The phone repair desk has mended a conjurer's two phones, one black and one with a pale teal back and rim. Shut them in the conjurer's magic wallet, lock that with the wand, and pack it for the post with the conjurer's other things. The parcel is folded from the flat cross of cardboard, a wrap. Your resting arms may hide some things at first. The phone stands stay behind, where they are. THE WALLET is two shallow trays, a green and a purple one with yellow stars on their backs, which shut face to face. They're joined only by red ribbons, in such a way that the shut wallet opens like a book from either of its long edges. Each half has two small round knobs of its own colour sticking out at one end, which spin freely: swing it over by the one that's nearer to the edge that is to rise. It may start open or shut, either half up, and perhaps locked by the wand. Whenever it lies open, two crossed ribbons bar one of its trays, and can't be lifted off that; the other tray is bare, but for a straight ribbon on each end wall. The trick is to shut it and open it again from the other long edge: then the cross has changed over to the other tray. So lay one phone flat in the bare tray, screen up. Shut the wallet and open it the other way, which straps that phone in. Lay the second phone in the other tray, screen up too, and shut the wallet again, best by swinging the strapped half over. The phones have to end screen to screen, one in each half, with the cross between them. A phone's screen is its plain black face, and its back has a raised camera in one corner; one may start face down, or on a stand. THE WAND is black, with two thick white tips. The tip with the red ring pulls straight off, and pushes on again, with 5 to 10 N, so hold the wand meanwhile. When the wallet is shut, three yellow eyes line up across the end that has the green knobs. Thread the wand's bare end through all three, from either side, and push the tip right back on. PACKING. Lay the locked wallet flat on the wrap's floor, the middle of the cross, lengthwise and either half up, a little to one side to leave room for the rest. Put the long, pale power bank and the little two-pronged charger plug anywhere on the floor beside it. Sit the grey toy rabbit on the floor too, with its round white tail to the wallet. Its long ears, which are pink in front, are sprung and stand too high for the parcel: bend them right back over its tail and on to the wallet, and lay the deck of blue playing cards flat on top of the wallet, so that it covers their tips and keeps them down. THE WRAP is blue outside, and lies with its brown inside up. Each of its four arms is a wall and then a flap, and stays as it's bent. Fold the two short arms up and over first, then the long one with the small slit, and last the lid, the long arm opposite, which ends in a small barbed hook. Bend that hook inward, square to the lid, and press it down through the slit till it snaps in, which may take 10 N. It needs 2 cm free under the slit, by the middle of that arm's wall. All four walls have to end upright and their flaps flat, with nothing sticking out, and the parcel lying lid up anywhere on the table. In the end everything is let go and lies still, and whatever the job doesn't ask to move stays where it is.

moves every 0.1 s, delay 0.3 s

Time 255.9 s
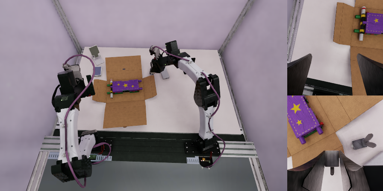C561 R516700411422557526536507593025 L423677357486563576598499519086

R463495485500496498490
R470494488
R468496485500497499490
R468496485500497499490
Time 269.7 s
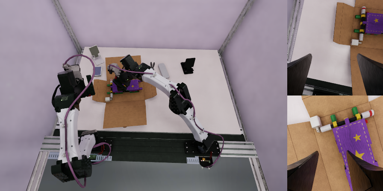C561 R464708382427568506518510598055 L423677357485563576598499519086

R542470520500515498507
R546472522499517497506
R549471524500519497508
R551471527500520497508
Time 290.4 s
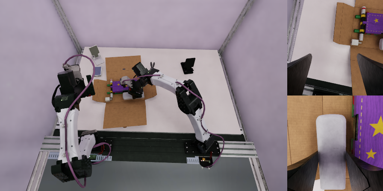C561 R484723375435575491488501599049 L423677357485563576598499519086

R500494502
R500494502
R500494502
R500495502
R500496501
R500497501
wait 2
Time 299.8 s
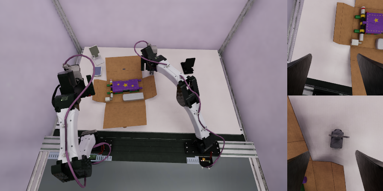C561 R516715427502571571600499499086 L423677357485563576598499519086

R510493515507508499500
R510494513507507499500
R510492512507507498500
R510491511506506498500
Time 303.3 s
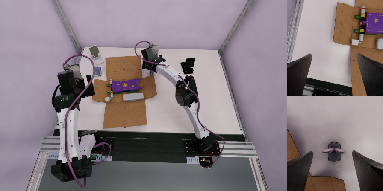C561 R519718433509564576599499489065 L423677357485563576598499519086

R498514499
R497509499
R497508500
R497509500
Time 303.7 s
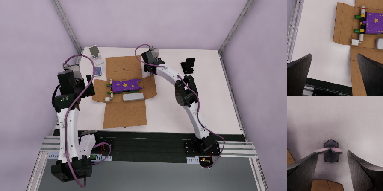C561 R520723432510565575599498488055 L423677357485563576598499519086

R498512499
R498512498
R498512498
R498512498
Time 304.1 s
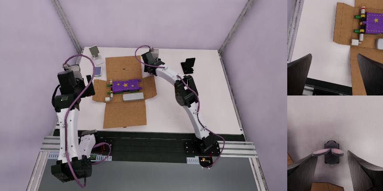C561 R520725433510564576599499488055 L423677357485563576598499519086

R498511498
R499510497
R498509497
R498508497
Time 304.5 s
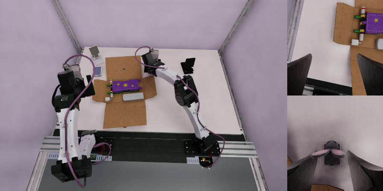C561 R519726433510564576599499488055 L423677357485563576598499519086

R499507497
R499507497
R499507497
R499506497
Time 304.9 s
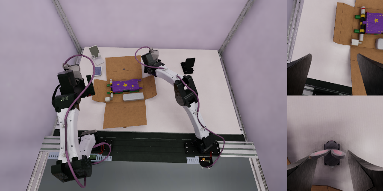C561 R519727433510564576599499488055 L423677357485563576598499519086

R499506497
R499505497
R498504498
R498504498
R498504498
R498504498
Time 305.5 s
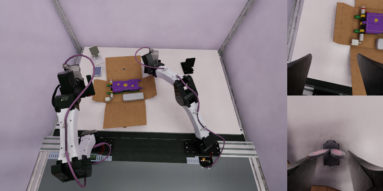C561 R520728432510564576599499487055 L423677357485563576598499519086

R498504498
R498504498
R498504498
R498504498
R498504498
R498503498
R498501498
R498500499
R498500499
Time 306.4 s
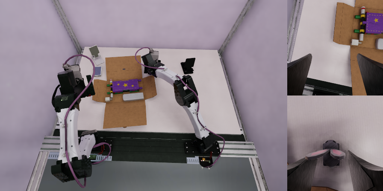C561 R520728432510564576599499487055 L423677357485563576598499519086

R498500499
R498500499
R498500499
R498500498
R498500499
R498500499
R498499499
R498500499
R498499499500500500460
R498499499500500500460
R498499499500500500460
R498500498500500500472
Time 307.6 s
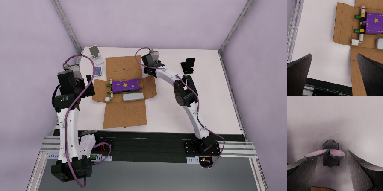C561 R520729432510564576599499487050 L423677357485563576598499519086

R498499498500500500471
R498499498500500500471
R498494499
R499489499
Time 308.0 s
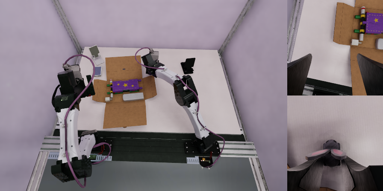C561 R520729432511564576599500487030 L423677357485563576598499519086

R499476498
R499463497499498499490
R498453492498494498490
R496445488497490498490
R495448479495483496490
R493446472493477495490
R490444469493472496490
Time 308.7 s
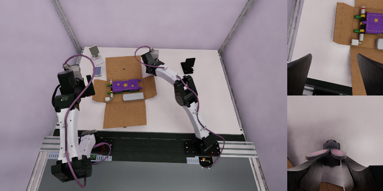C561 R520726431512566574599497487030 L423677357485563576598499519086

R490448466493470496490
R492460462492469495490
R493471460491468494490
R494476458490467495490
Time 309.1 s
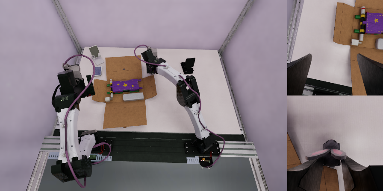C561 R520719426504572570600491503030 L423677357485563576598499519086

R493476458491467496490
R493473458492466497490
R493470458493466499490
R493470457494466500490
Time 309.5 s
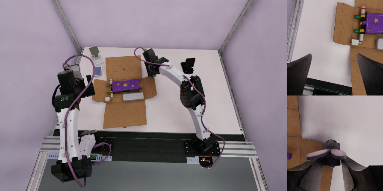C561 R519717417494578562596486526030 L423677357485563576598499519086

R494472456494466501490
R494474455494466501490
R494476455494465502490
R494478453494465503490
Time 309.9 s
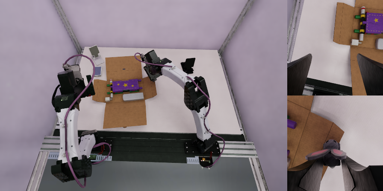C561 R519716405482585549583486554030 L423677357485563576598499519086

R495479451494464504490
R495479450495465506490
R494479449495464507490
R494480448496465509490
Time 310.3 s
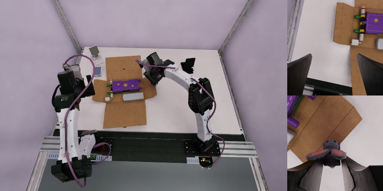C561 R520715395472589536565490575030 L423677357485563576598499519086

R494480448496464510490
R494482447496465511490
R494482447496465513490
R494483445496465514490
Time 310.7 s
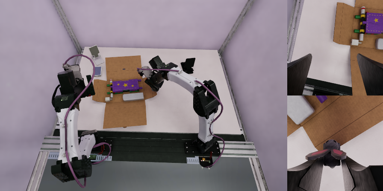C561 R521715382463590522542496590030 L423677357485563576598499519086

R494484443495465515490
R494485442496466517490
R494486441496466518490
R494487440496467520490
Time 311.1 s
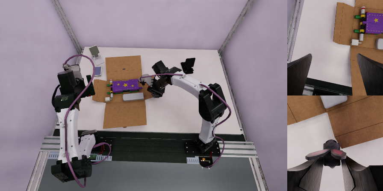C561 R522715370454589506517502599030 L423677357485563576598499519086

R493486442496467522490
R492489443496469523490
R492490448497472523490
R491490455497476522490
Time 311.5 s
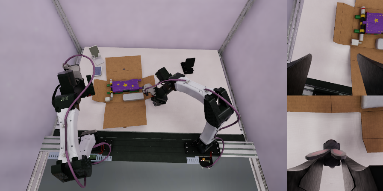C561 R523717356447584490490506599030 L423677357485563576598499519086

R489490464498481521490
R488490471498484519490
R488491475498487518490
R489489478498489516490
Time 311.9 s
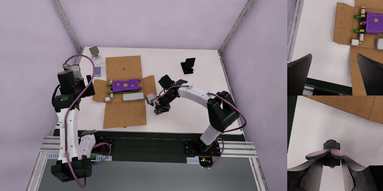C561 R524720343442577475468507595030 L423677357485563576598499519086

R489488480498490515490
R490486482498491514490
R490486483498492513490
R491488483497493513490
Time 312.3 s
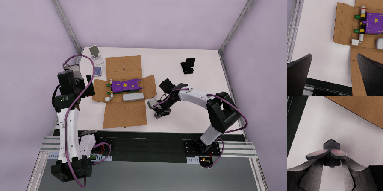C561 R524723339439573469460505591030 L423677357485563576598499519086

R491489483496494512490
R491487485496495512490
R491484486496495511490
R491483487496495510490
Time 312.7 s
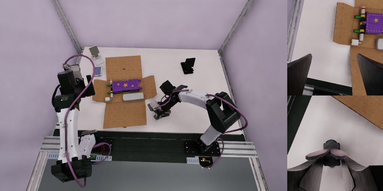C561 R524725337438571468456502590030 L423677357485563576598499519086

R491483487496496510490
R492483487496496509490
R492483487496496509490
R492483486495496509490
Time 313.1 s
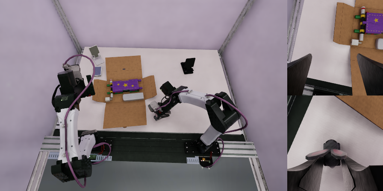C561 R524726337437571468455501589030 L423677357485563576598499519086

R492483486495496509490
R492483487495496509490
R492483486495496509490
R492483487496496509490
R492483487496496509490
R493483487495496509490
R493483486495496509490
R493483486495496509490
R493483486495496509490
R493483486495496509490
R493483486495496509490
R494484487495497508490
R495487488495497506490
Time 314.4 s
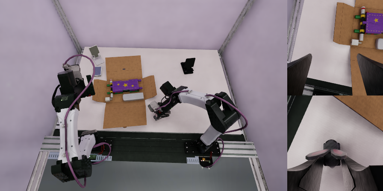C561 R523726337437570468455501589030 L423677357485563576598499519086

R497492490496498504490
R498496492496499503490
R497496493496499503490
R497496493496499503490
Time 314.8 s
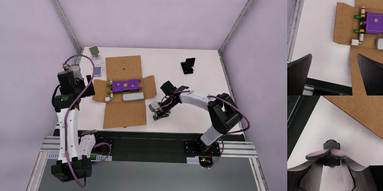C561 R522723336434567466453499588030 L423677357485563576598499519086

R497496494497499502490
R497496494497499502490
R498499495497499502490
R498502495497499502490
